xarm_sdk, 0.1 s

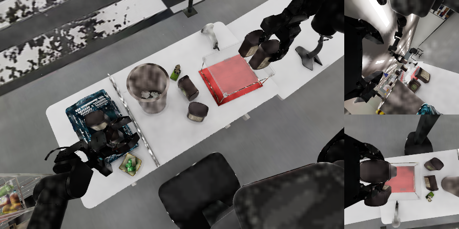R 402 -502 277, -4 11 -99, 99 -16 -6, 65. L 407 124 342, -3 -100 1, 82 -3 -57, 96. Camera 208 104 956, 25 -16 -95, -54 -84 0
right.set_servo_cartesian([401.7, -501.6, 277.1, -176.6, -5.9, 80.6])
right.set_gripper_position(573)
left.set_servo_cartesian([406.6, 124.4, 341.6, -89.4, 55.1, 178.5])
left.set_gripper_position(849)

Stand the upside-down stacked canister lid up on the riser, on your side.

right.set_servo_cartesian([398.3, -523.7, 265.2, -178.7, -1.8, 81.6])
right.set_gripper_position(437)
left.set_servo_cartesian([404.1, 142.7, 342.5, -89.8, 55.0, 178.4])
left.set_gripper_position(850)
